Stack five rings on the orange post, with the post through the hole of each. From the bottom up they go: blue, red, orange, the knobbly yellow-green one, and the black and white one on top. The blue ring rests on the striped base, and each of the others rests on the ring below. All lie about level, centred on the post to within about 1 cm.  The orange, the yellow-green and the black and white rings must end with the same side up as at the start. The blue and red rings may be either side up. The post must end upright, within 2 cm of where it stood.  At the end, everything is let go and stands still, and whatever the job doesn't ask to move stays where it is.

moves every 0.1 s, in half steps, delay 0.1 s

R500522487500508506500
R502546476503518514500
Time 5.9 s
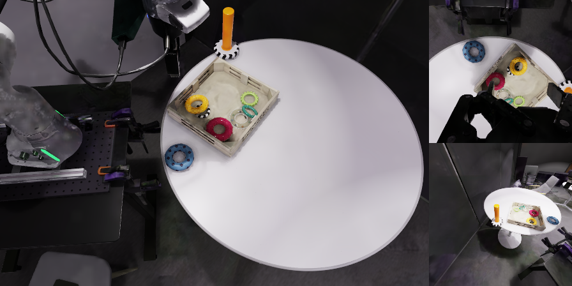C563 R474627377496600509494491599088e364525354

R501570463503526518500
R505586456504528522500
R507592457505530519500
R509594460505530519500
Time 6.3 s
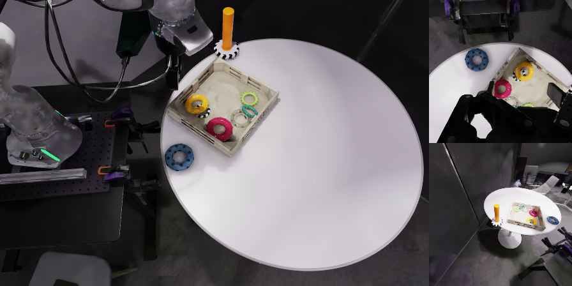C563 R473636372488599510504491599088e371525355

R511592460505530519500
R509592460505530519500
R512588459504530518500
R516586458504530518500
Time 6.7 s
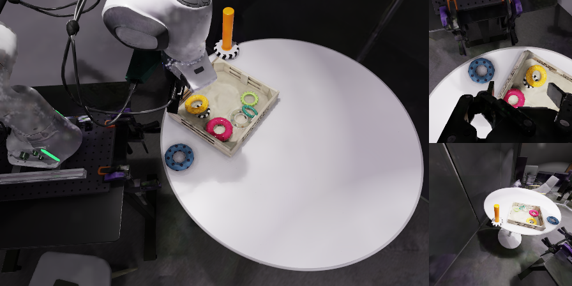C563 R473650365480597513518490598088e383525355

R519584459504530518500
R520586456505530519500
R522586456505530519500
R523586453503530520500
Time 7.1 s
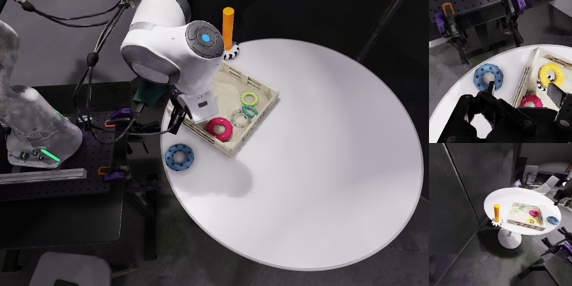C563 R473663358473594518531491595088e396528354

R523588453503530518500
R523588453503530518500
R522588451504530518500
R522586451505530519500
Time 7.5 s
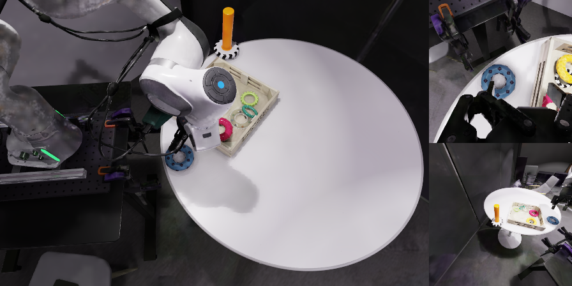C563 R473675351466591523544494590088e410533352

R523580453504530518500
R521572458504526516500
R520558467504522516500
R516538481502518512500
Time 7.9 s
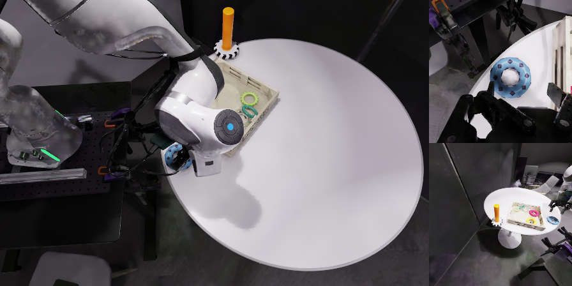C563 R474687343462588528555496584088e421540348

R515528488504516509500
R512520493504514509500
R511516494504514509500
R508514493504512509500
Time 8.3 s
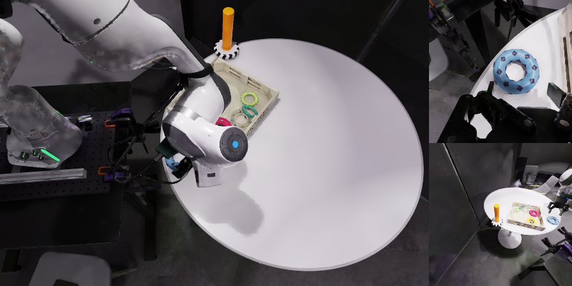C563 R476693341461587530559499581088e427545347

R506512493505512509500
R506510493505512509500
R505510496505512509500
R505510496505512509500
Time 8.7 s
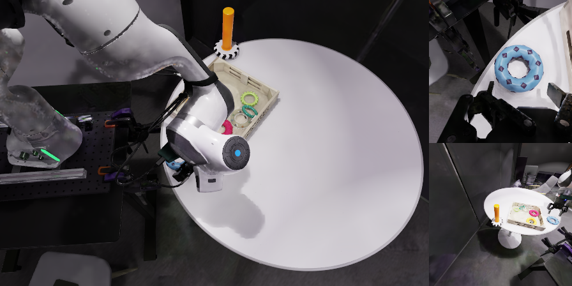C563 R476696339460586532562500579088e430547345

R506506498505510507500
R506500500504508505500
R505496502504506505500
R506492504504506505500
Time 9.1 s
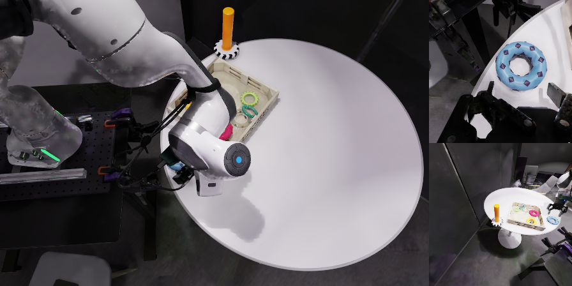C563 R476698338459585533563500577088e432549345

R504490505504506505500
R504490505503506503500
R503492503
R503496501
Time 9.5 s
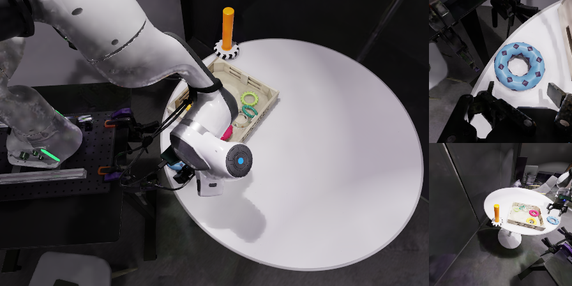C563 R477697339459584534564500577088e432550344

hold
hold
hold
hold
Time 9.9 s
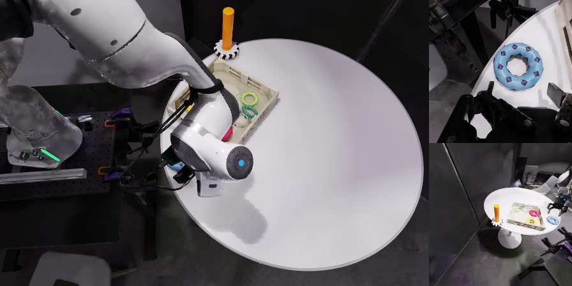C563 R477697339459584535565500576088e432550344

hold
R496514500500510500500
R492524501500520500500
R491528499498522501500
R490532495497514499500
R493532494497508497500
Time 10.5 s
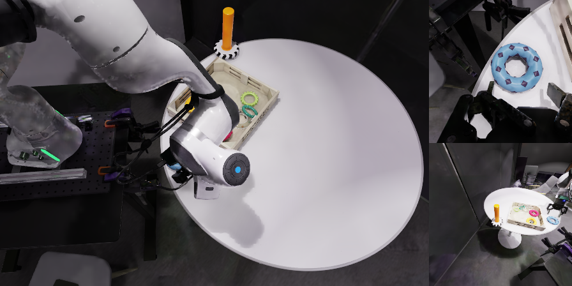C563 R476699339460583540571500570088e433551343

R497530497
R497524499
R498522501
R497520503
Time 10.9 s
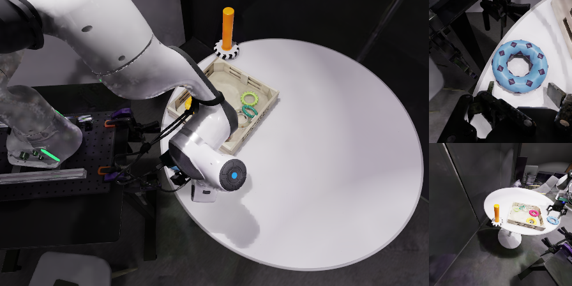C563 R475702339461582541573501568088e435553343

R496518506496498495500
R493516509496498495500
R494512507496498495500
R496510506496498495500
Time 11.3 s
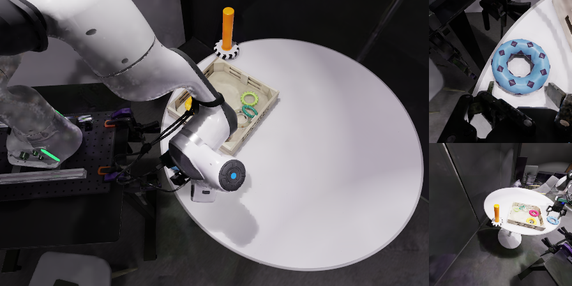C563 R475704340460582541573501568088e435553343

R497508503496498495500
R497506503496498495500
R496506501496498495500
R496506501496498495500
R496506501
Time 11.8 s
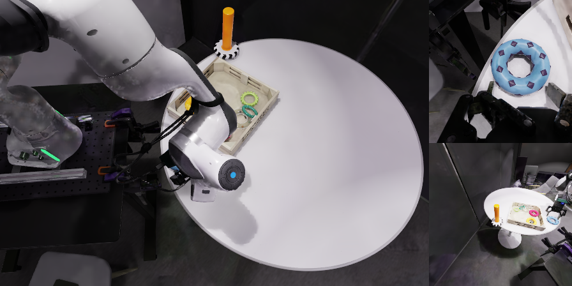C563 R475704340461583540573501568088e435553343

R496502501
hold
R498494501
R500494500
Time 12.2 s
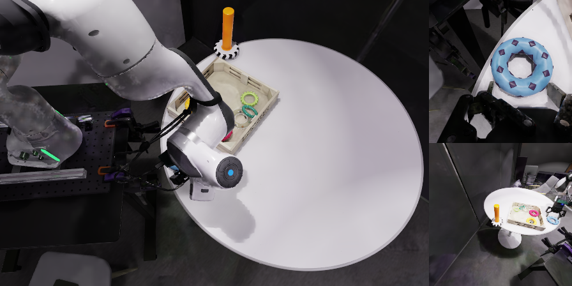C563 R474706340462584539573502569088e435553343

R500494500
R500494500
R500496500
hold
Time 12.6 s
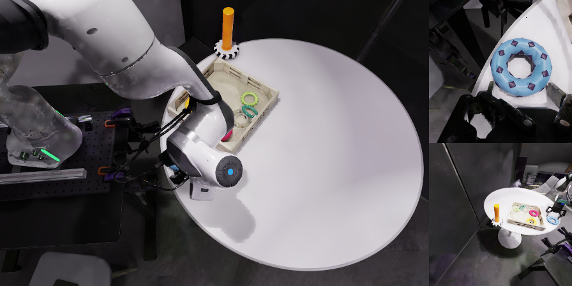C563 R475705340462584539573501569088e435553343

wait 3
R495500504
R490500508
R491500510
R491500510
